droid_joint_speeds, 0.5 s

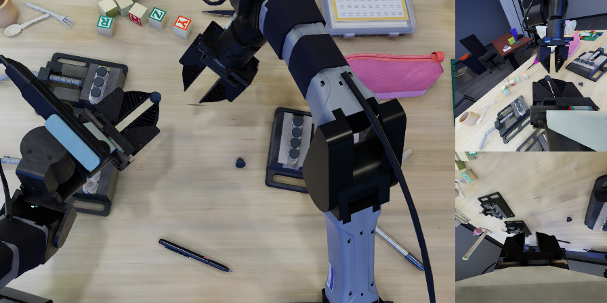R joints 20 127 120 -80 -28 50, 379 -8 131, -13 45 -88, -50 -80 -33, 32. L joints -17 75 18 48 24 21, 338 65 171, 75 -65 -15, -66 -69 -30, 15. Camera 8 -2 859, 33 -7 -94, -1 -100 7

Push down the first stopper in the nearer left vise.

[0.05, -0.10, -0.38, 0.04, 0.38, -0.55, 0.66, 0.36, -0.57, 0.18, -1.22, 0.13, 0.11, 0.90]
